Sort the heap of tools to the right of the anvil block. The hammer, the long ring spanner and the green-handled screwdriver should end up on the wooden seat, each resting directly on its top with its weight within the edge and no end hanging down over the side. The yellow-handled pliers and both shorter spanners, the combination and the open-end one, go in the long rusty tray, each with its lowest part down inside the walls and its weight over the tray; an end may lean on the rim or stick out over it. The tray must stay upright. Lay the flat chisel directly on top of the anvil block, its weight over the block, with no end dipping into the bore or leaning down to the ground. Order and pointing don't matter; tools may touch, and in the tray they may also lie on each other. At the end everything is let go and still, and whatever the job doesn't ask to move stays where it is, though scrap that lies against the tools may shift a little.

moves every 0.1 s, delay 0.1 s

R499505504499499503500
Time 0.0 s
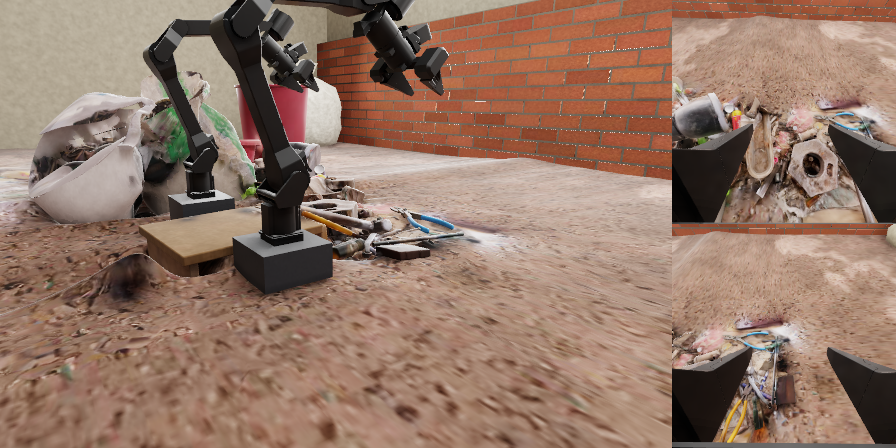C516 R548497498563567539554498416087 L478494597563564544559499419086

R495519514497498510500
R488537525493497519500
R479551533489497527500
R470559535484497531500
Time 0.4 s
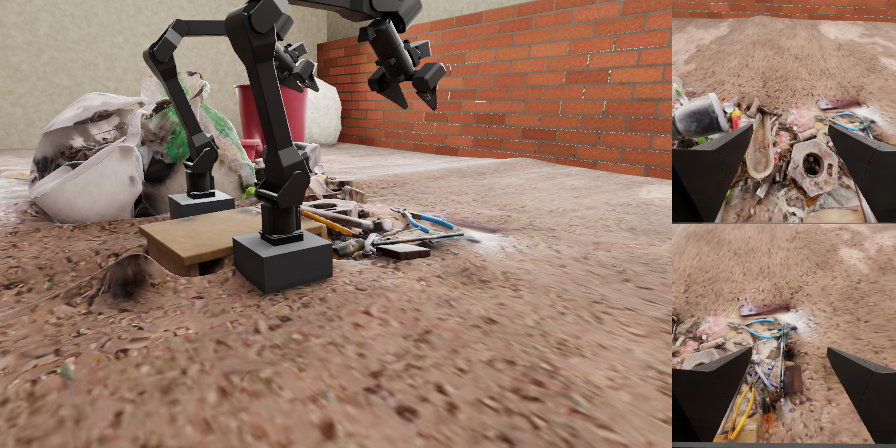C516 R543510507544583533557503418087 L478494597563564544559499419086

R462559532481498531500
R458555526478498528500
R460547519479499523500
R467535512482500516500
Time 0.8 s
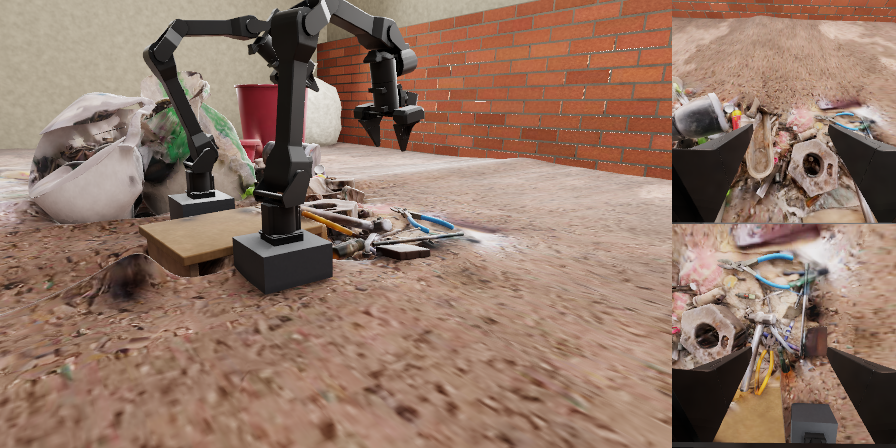C516 R527532517508600506559501419087 L478494597563564544559499419086

R479520506488500509500
R492507502495500504500
hold
hold
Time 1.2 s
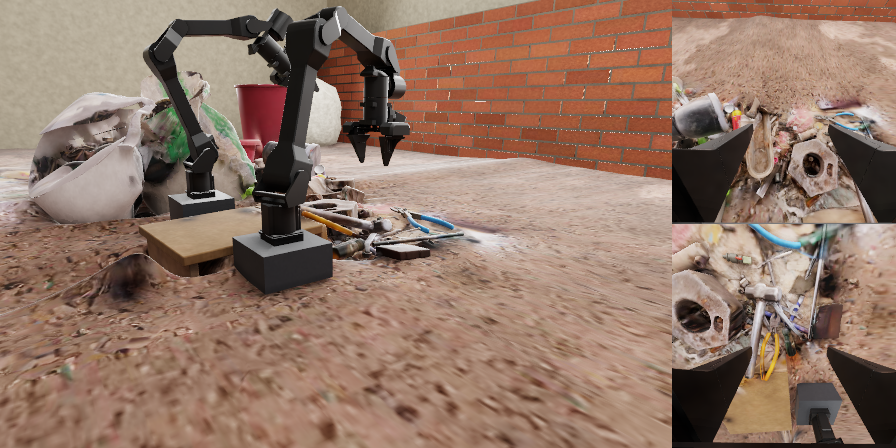C516 R522537518499600496558497419087 L478494597563564544559499419086

hold
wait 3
R498507506499501500500
R494526519495504501500
R487549533491508502500
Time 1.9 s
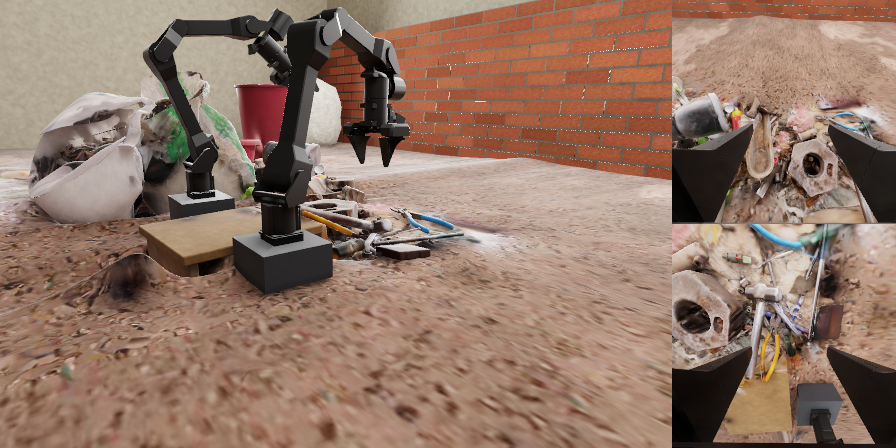C516 R521541522498600493557495418087 L478494597563564544559499419086

R481563537489510502500
R478562531489509500500
R484543519492506499500
R493519507497503499500
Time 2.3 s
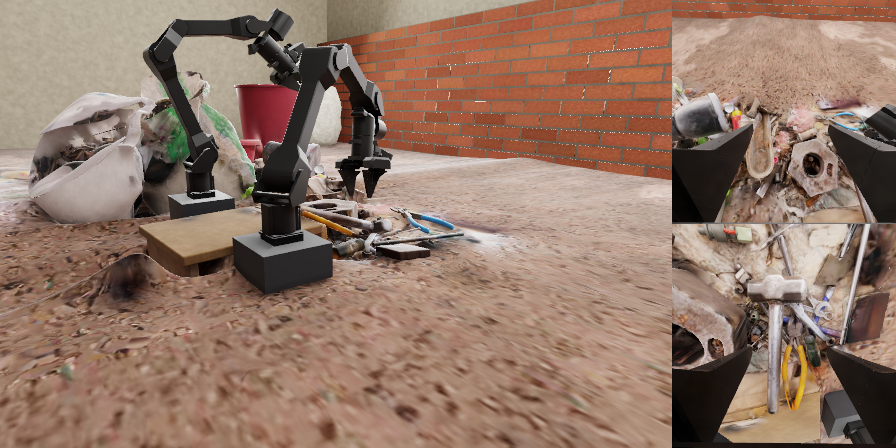C516 R512565533497598479547483413087 L478494597563564544559499419086

R500503502
hold
hold
hold
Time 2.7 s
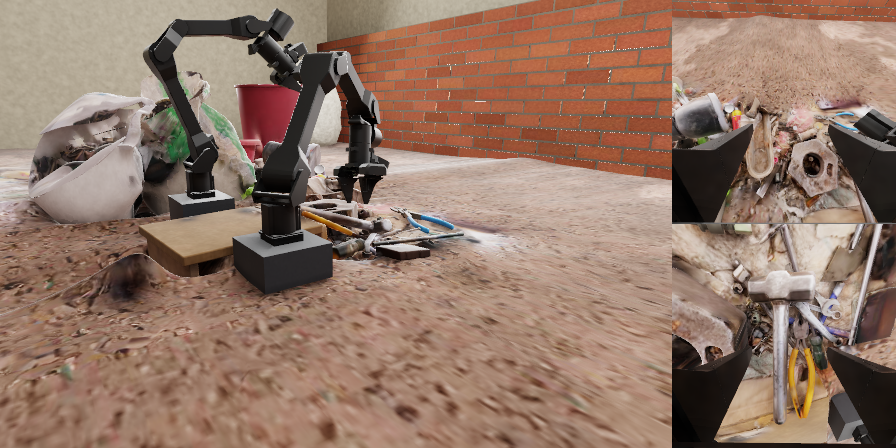C516 R512565533497598479546483413087 L478494597563564544559499419086

L500504502500500501500
L499516507501502504500
L496532514501504509500
L493547518501506513500
L488560520501507516500
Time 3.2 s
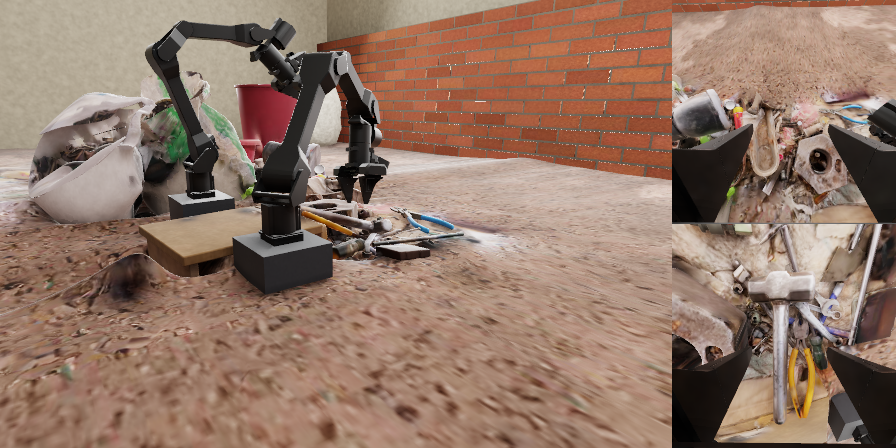C516 R513565533497598479546483413087 L477503601559569543556504417086

L481569521500509518500
L473575518499511518500
L467578512497512517500
L462578505495513516500
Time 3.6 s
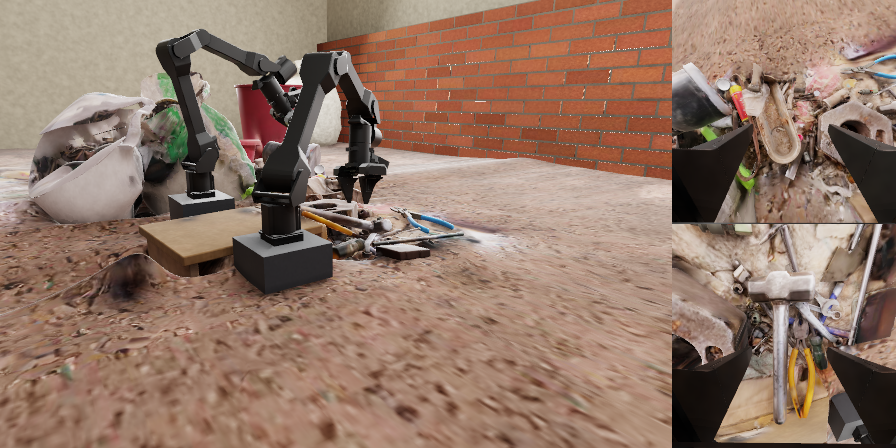C516 R513565533497598479546483413087 L466535609544583533540515409086

L460574497494513514500
L459567489494513511500
L461559483493512508500
L466549480494511506500
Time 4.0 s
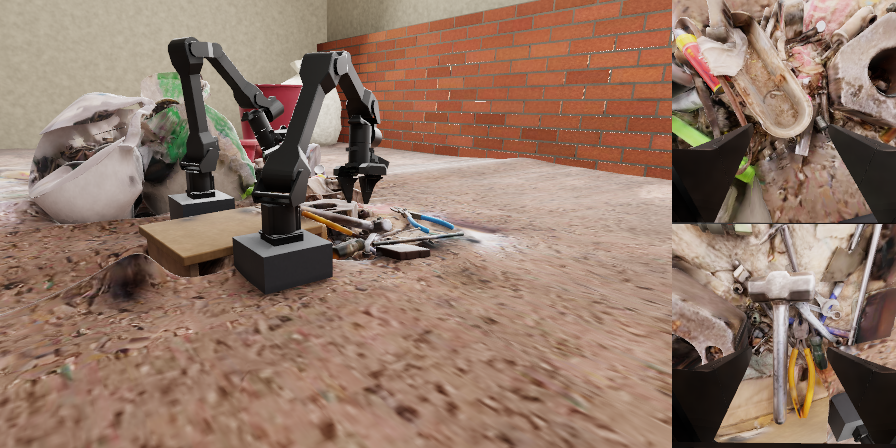C516 R513565533497598479546483413087 L449562605534592518521511403086

L473538480495509504500
L480526482496507502500
L488515489497504501500
L496505496
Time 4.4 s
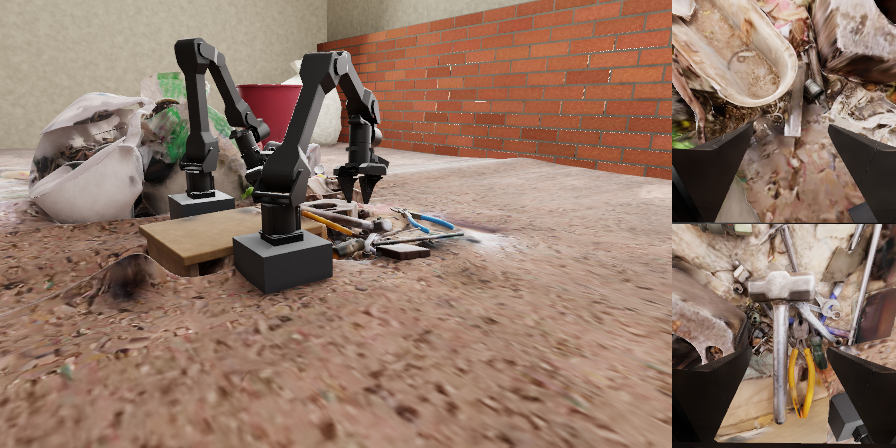C516 R513565533497598479546483413087 L440574598532594508511505401086

hold
hold
hold
hold
R499504500500500501461 L501504500500500500460
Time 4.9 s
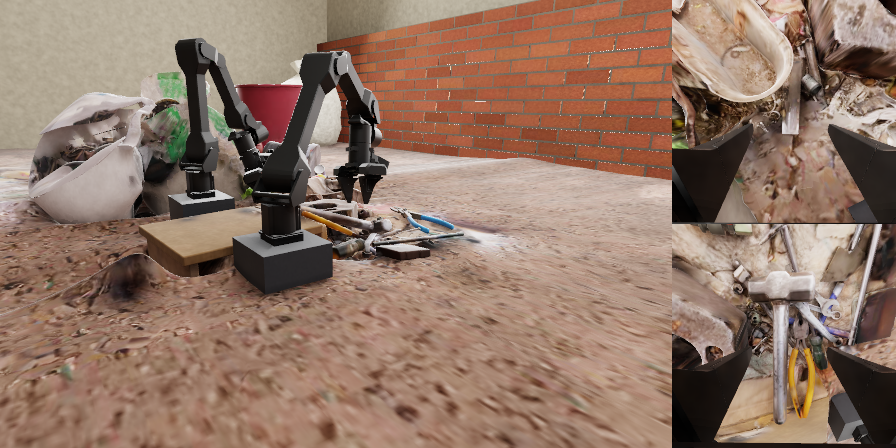C516 R513565533497598479546483413087 L440574598532594508511505401086

R499508500500500500461 L501508500500500499460
R498510500500500500476 L501510499500500500473
R499510500 L502509499500500500495
R498510501500501500509 L502509498500500500509
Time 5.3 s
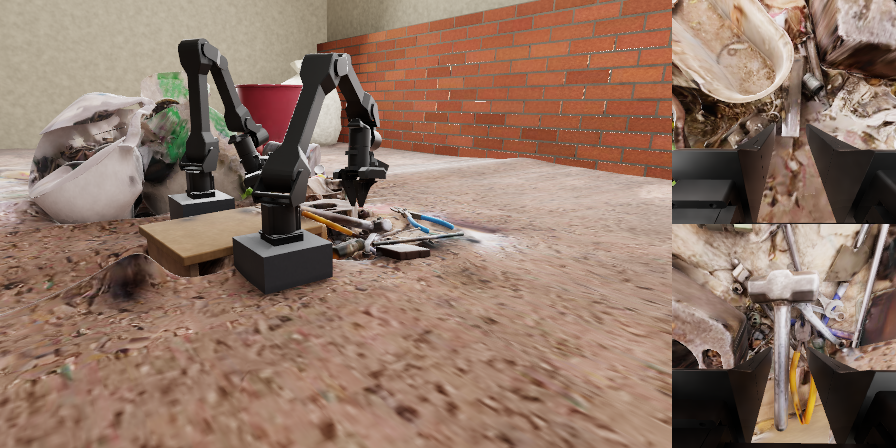C516 R512568534497598479546483413045 L441576598533594508511505401041

R498510500 L501510498
R499510500 L502510499
R499510500499501501500 L502510499
R499510500 L502509499
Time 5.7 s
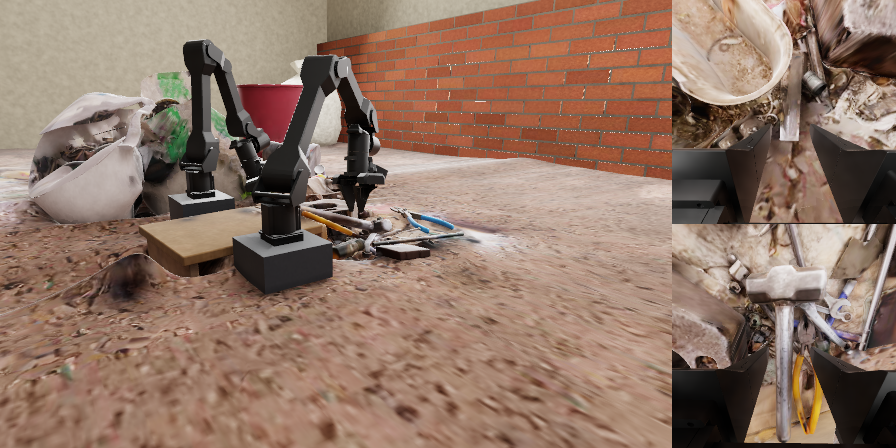C516 R512572534497598479546482413047 L442581597533594509511505401044

R498509500 L502509499
R499509500 L502508500
R500508501501501500500 L501507500
R499507500 L501507499
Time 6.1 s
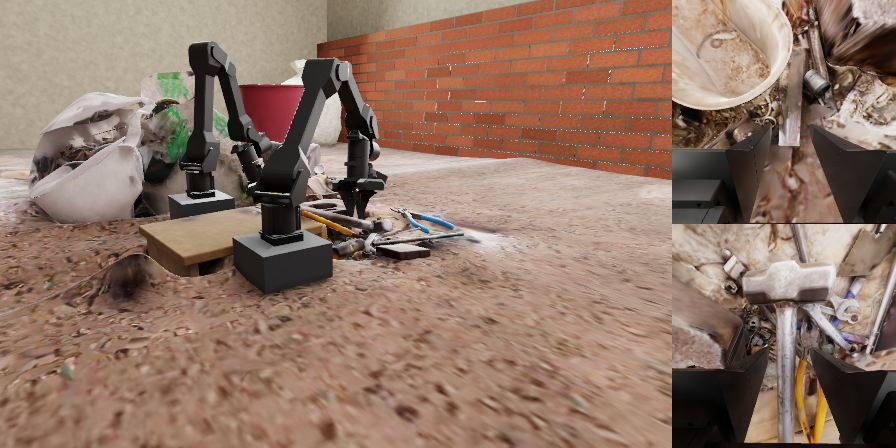C516 R511575534497598478545482412047 L443583598533594509511505401044

R499507500 L501506500
R500506500 L502505500
R500506500 L502504500
R499506499 L501505500
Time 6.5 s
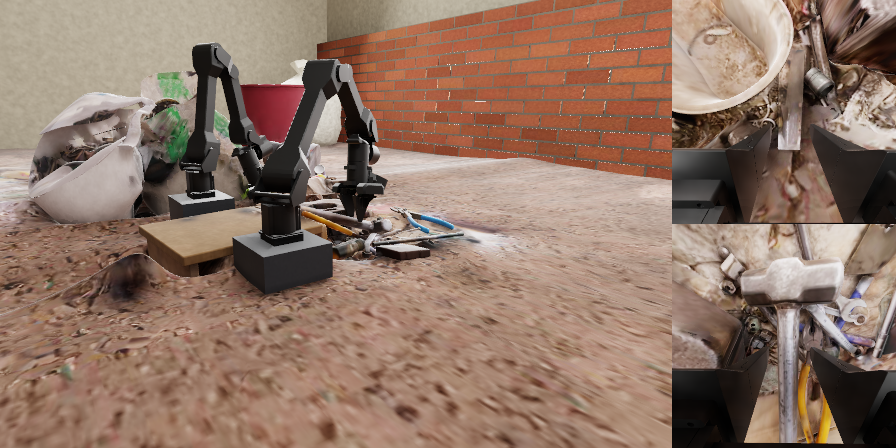C516 R511578534497598479544483412047 L443586597533594508511505401044

R500505500 L501505501
R500505499 L501504501
R499505500 L501504500
R499505500 L502504500
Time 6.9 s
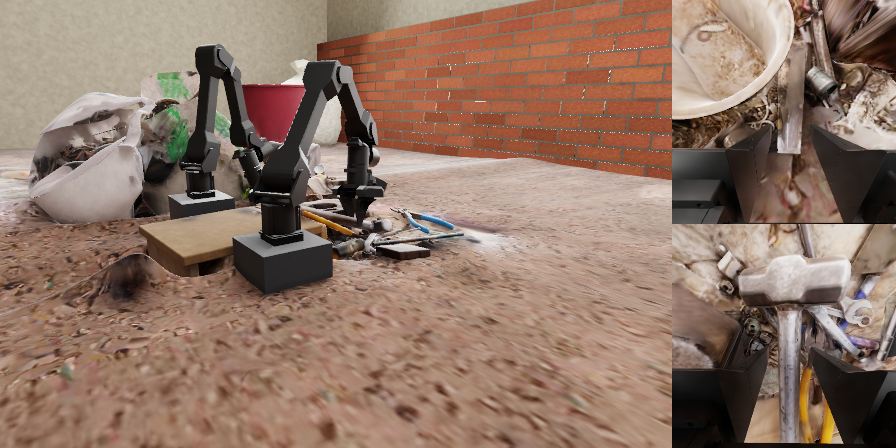C516 R511580534497598479544483412047 L444588598533594508511505401044

R500505499 L501504500
R499505499 L501504501
R500505500 L501504501
R500505499 L502504500
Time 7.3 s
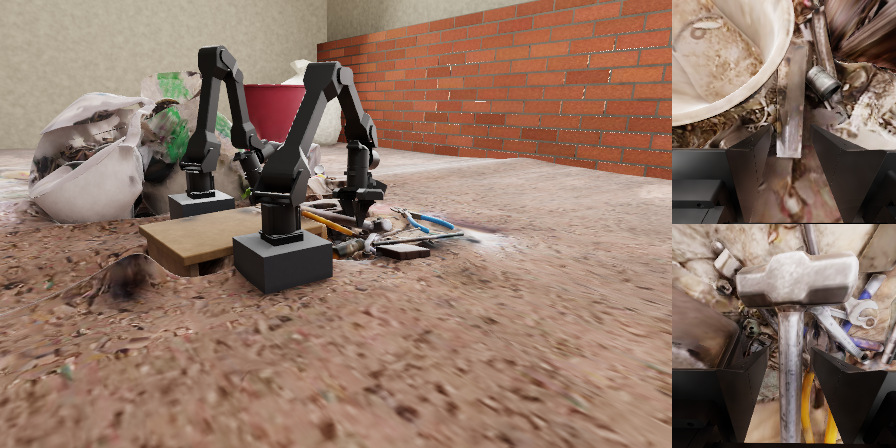C516 R511582534497598479544483412047 L444589598533594508511505401044

R500504500 L502504500
R500502500 L501502501
hold
hold
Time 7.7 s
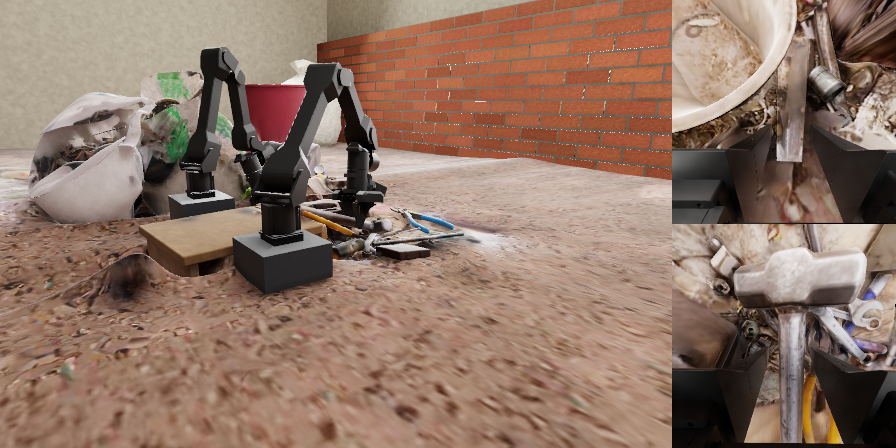C516 R511582533497598479544483412047 L445590598533594509511505401044

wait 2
L500501499
L500502500
L499502500
L500502500
L500502499
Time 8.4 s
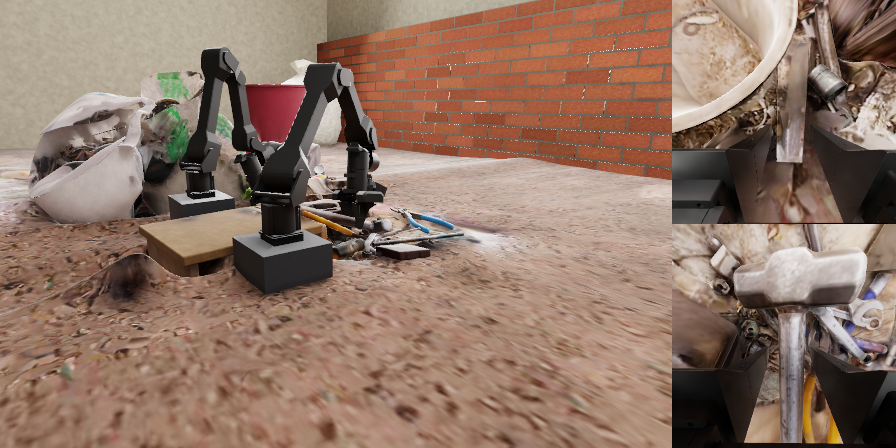C516 R511583533496598479544483412047 L445591598533594508511505401044

L500502500
L500503500
L500503500
L500502500
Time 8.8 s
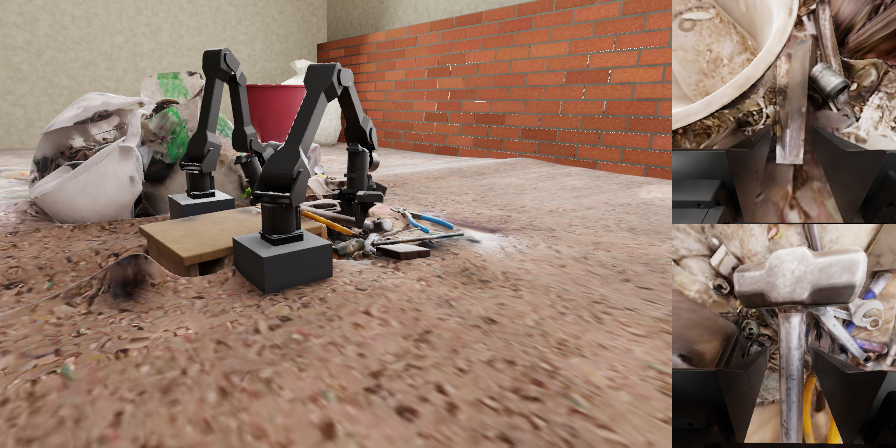C516 R511583533496598479544483412047 L445592598533594508511505401044

L500500500
hold
L500500500
L500499499
hold
R500500500500500500460 L500499500500500500460
R500500500500500500460 L499500500500500500460
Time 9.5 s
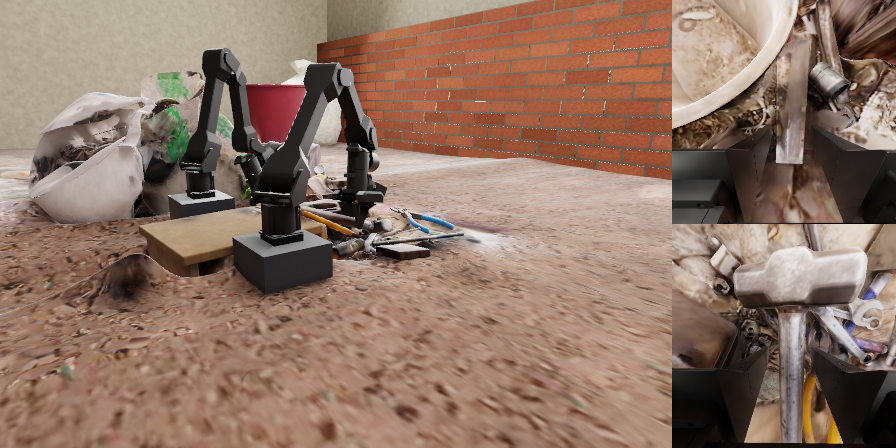C516 R511583533496598479544483412040 L444592598533594508511505401037

R500500500500500500467 L500499500500500500471
R500500500500500500473 L500499500500500500474
R500500500500500500473 L501500500500500500474
R500500500500500500473 L501500501500500500474
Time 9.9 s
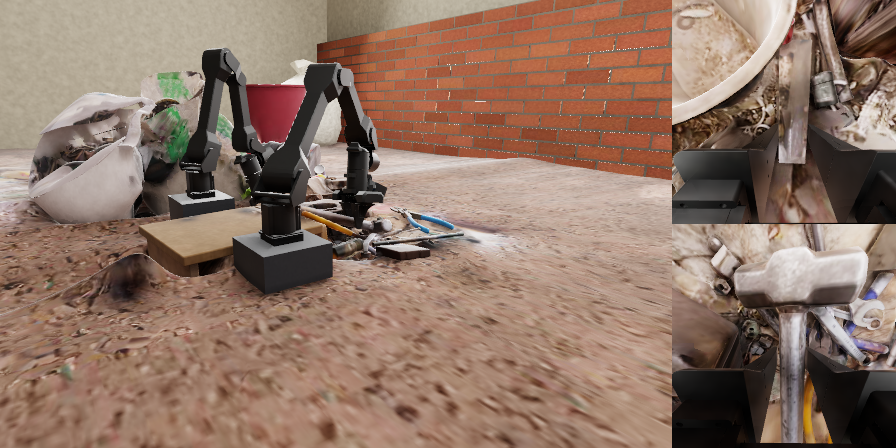C516 R511583534496598479544483412027 L444591597532594508511505401028

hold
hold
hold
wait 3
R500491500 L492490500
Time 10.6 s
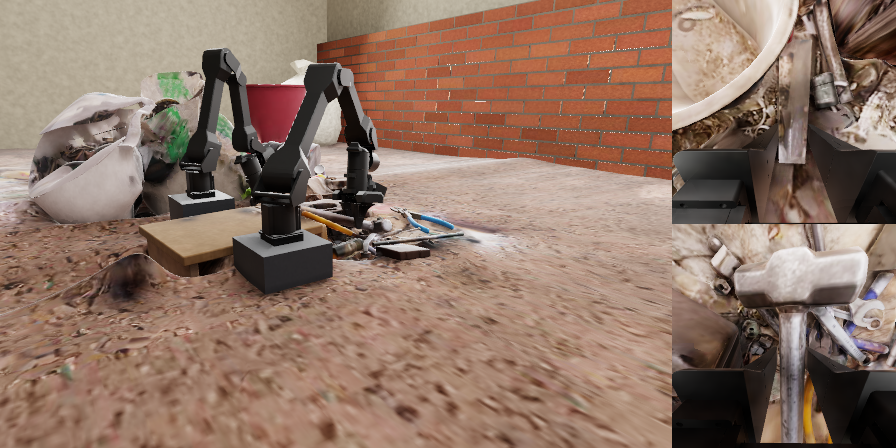C516 R511583534496598479544483412027 L444591598532594508511505401028

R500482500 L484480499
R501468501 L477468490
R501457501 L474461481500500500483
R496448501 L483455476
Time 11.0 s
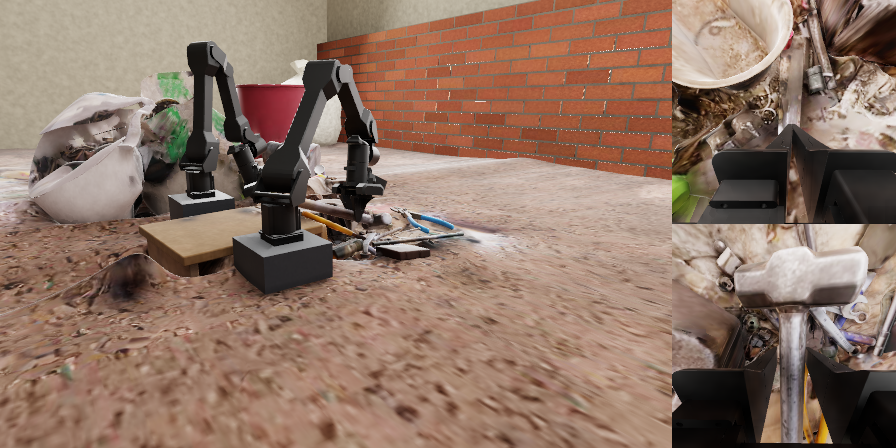C516 R511573533495598478544482412027 L437579595533594509511505401000

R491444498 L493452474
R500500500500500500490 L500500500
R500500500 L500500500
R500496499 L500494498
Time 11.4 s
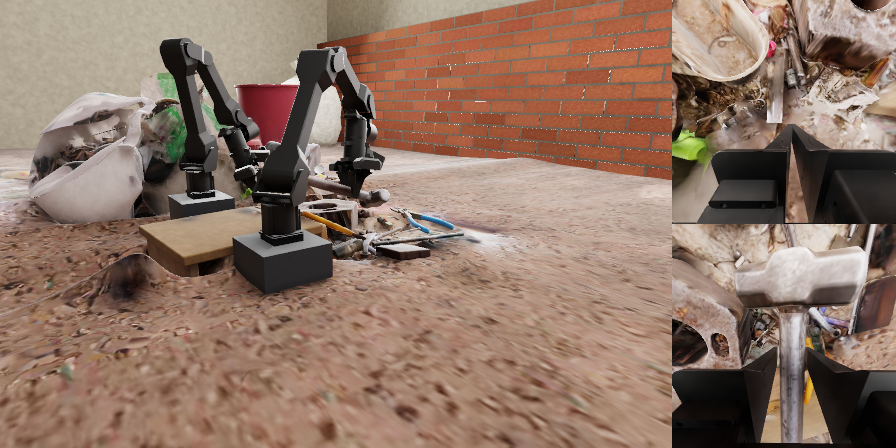C516 R510565533495597478544482412027 L436571591533594510511506401000

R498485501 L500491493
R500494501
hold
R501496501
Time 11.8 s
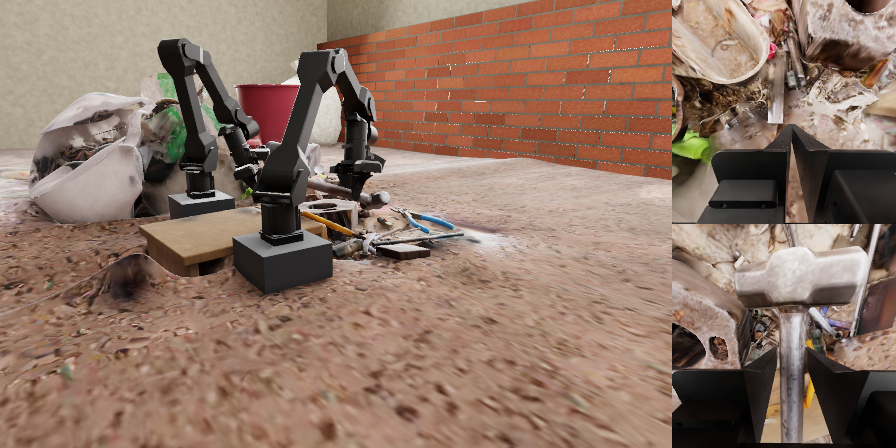C516 R509563533495597478544482412027 L435570590533594509511505401000

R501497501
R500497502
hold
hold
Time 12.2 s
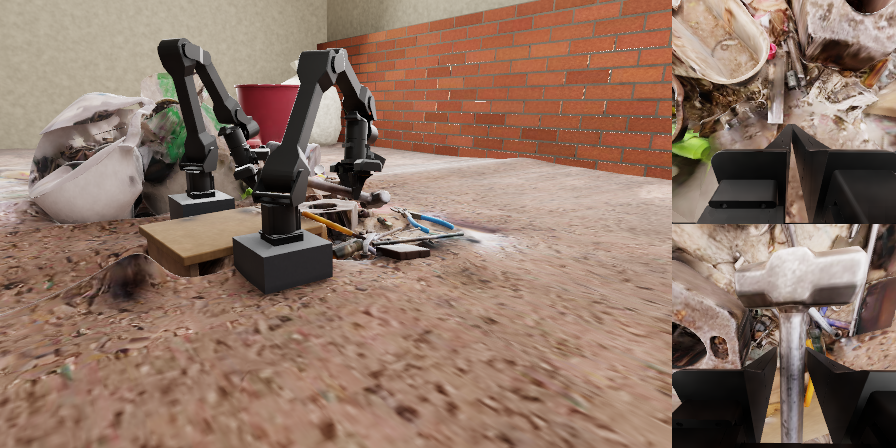C516 R509563533495598478544483412027 L435570590533594509511505401000

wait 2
R499498500 L501503503500500499540
R498498500 L503506505500500498540
R498496500 L505507505500501498534
R498496500 L505507505500501499512
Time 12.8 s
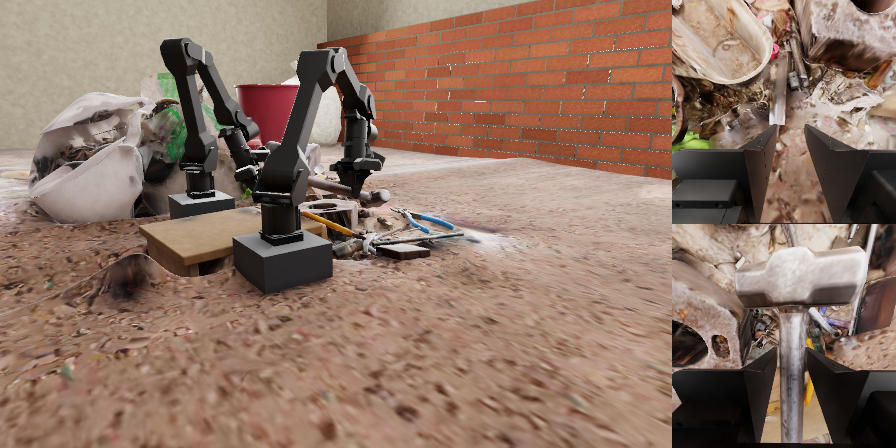C516 R509562533496598478544483412027 L436571591534593509512505401045

R498496500 L504506504
R498496500 L504506505500500498500
R498495501 L505507506
R498495501 L505507505501500498500
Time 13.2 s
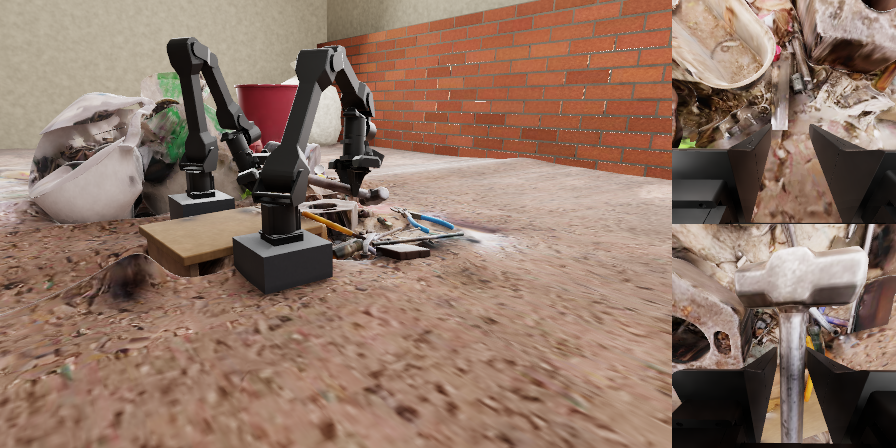C516 R508560533496598478544482412027 L438574593536593509511505401042

R498496500 L505507505
R498497500 L504506504500500498500
R498496500 L504507504
R498496500 L505507504
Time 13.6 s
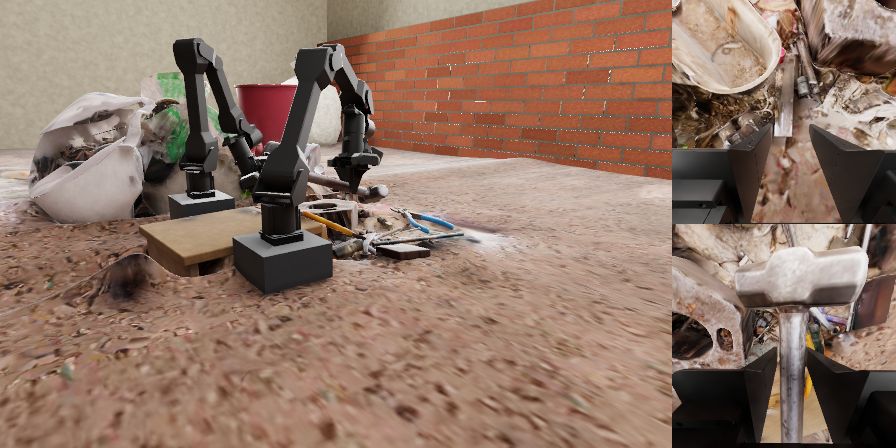C516 R508559533496598478544482412027 L439577595538592509511505401042

R498495500 L505508504500500498500
R498495500 L505508504
R498497500 L503506503
R498497500 L504506502500500499500
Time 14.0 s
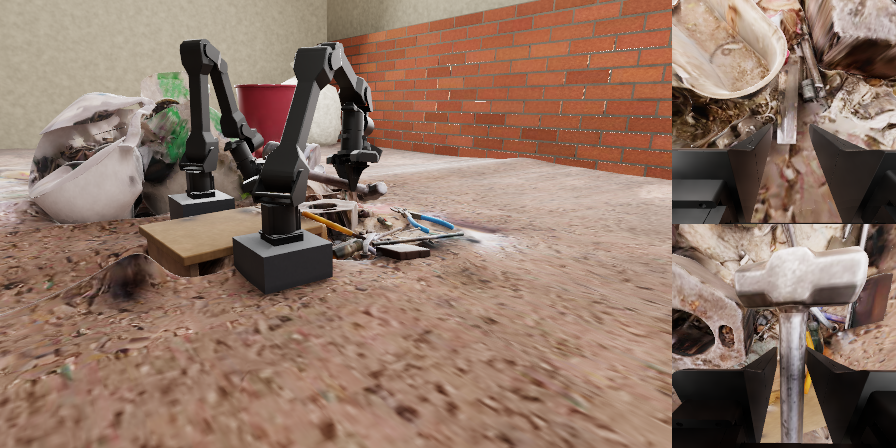C516 R507557533496598478544482412027 L441580596540591509511505401042

R497496500 L505507503500500498500
R497495500 L505508503
R498495500 L505508502500500498500
R499497500 L503506502
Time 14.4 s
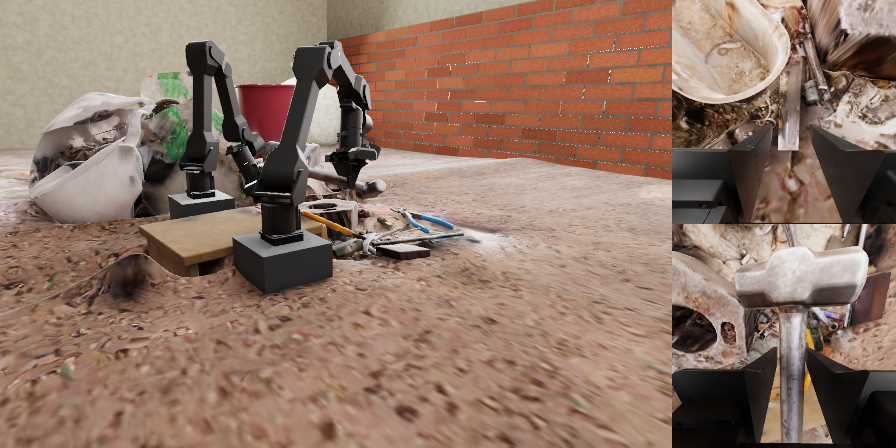C516 R506556533496598478544482412027 L443582597541591509511505401042

R499497500 L503506501
R498497500 L503506500
R498496500 L504506501
R498497500 L503506500
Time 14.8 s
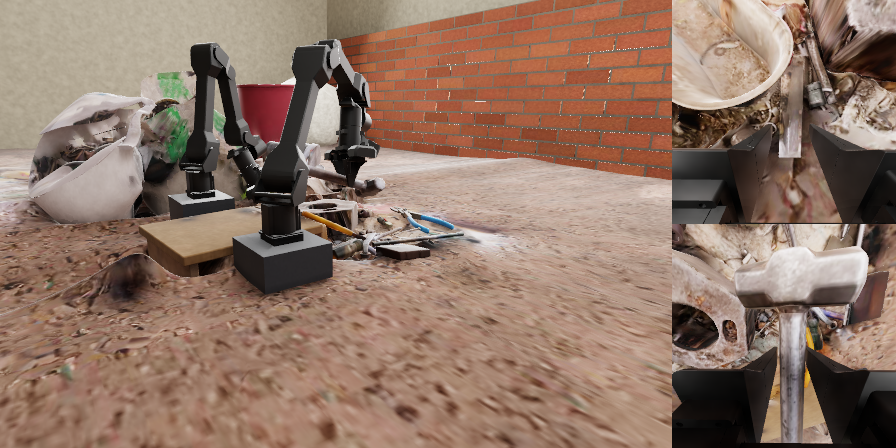C516 R505554534496598478544482412027 L444585598542590509511505401042

R499498500 L503505500
R499497501 L503505501
R499498500 L502504500
R499498500 L502504501
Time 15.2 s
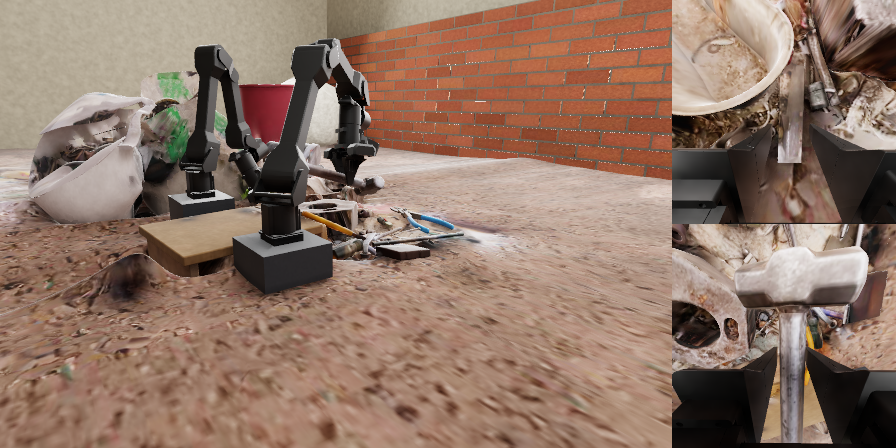C516 R505553534496598478544482412027 L445587598542590509511505401042

R499498500 L502504501
R499498500 L502504501
R499498499 L502504500
R499497500 L503504500
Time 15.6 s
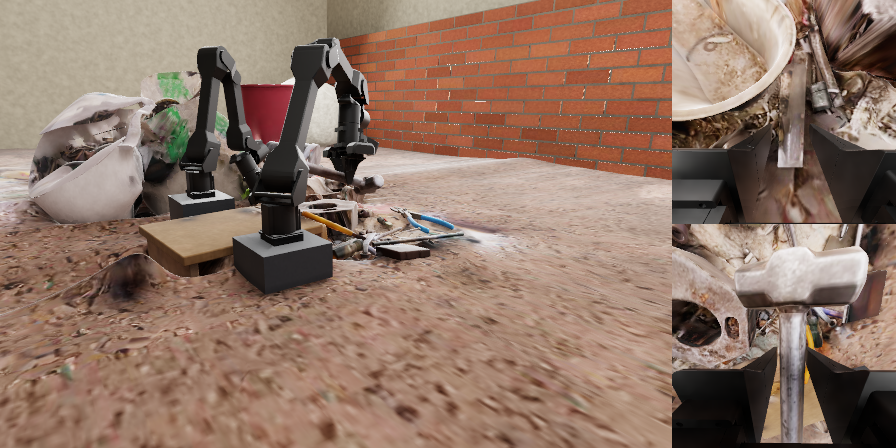C516 R505553534496598478544482412027 L445588598542590509511505401042

R498498500 L503504501
R499498500 L502504501
R499498500 L502504500
R499498500 L502504501
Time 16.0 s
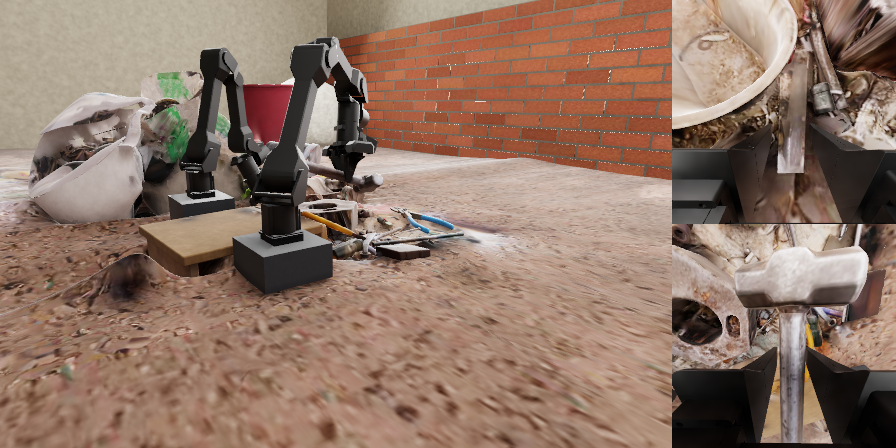C516 R504552534496598478544482412027 L446590598542590509511505401042

L502503500
hold
hold
hold
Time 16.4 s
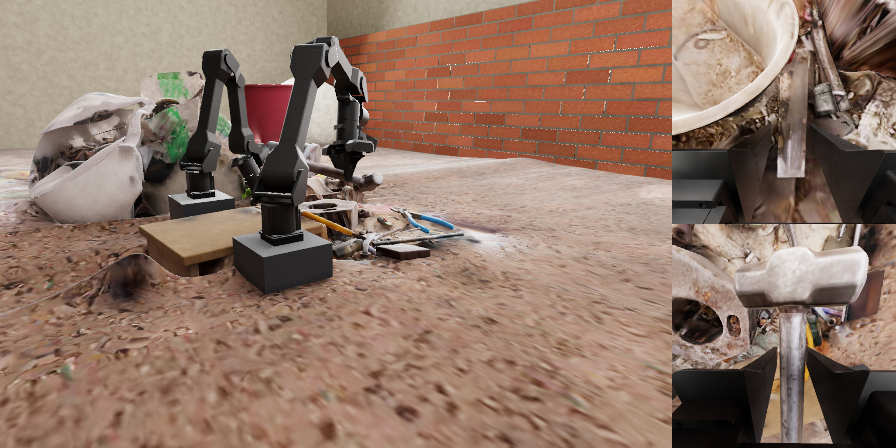C516 R504551534496598478544482412027 L447591598542590509511505401042

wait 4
L500500500
L500502500
L500502500
L500502500
L500502500
L500500500
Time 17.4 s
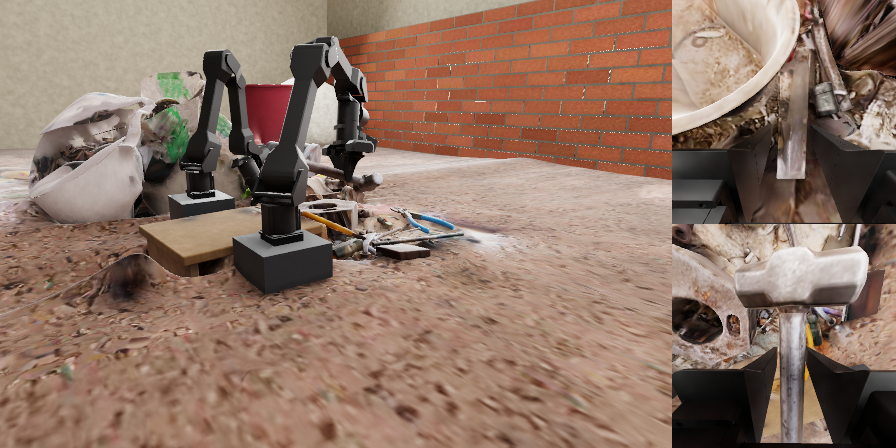C516 R504551534496598478544482412027 L447591598542590509511505401042

hold
hold
L499499500
L499498500
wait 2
